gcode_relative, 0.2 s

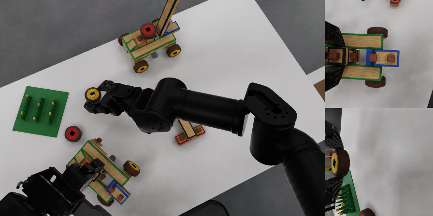R 637 43 55, 59 45 -67, -53 84 10, 51. L 392 117 122, 19 -28 -94, -37 87 -33, 31. Camera 221 -8 1004, 28 -13 -95, -43 -90 0

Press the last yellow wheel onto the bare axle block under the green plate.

T1 G91 G1 X-39.1 Y-23.7 Z31.8 A11.5 B-0.1 C1.0 S10.3
T2 G91 G1 X-0.1 Y-5.5 Z1.8 A-2.4 B-0.1 C-2.8 S0.0
